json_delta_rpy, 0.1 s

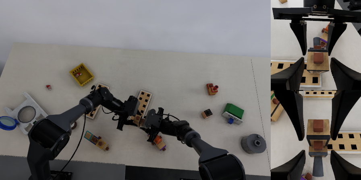R 280 -73 65, 20 66 -72, 95 -30 -1, 49. L 291 -33 90, -21 -66 -72, -96 29 1, 49. Camera 71 -36 966, 39 2 -92, 6 -100 0

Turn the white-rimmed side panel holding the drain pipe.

{"right": {"grip": 0.50}, "left": {"rotation": {"roll": 0.0, "pitch": -0.1, "yaw": 0.0}}}
